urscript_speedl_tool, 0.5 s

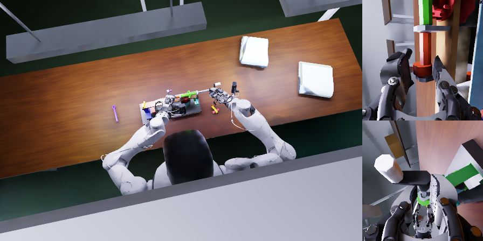R 190 1237 494, -63 41 66, 10 89 -45, 18. L -61 1233 438, 31 43 85, 9 88 -47, 28. Camera 1425, 0 97 23, 100 1 0

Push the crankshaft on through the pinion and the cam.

speedl(in_tool([-0.001, 0.000, 0.000, 0.00, 0.00, 0.00]), a=5) # right
rq_move(246) # right
speedl(in_tool([0.000, 0.000, 0.000, 0.00, 0.00, 0.00]), a=5) # left
rq_move(224) # left
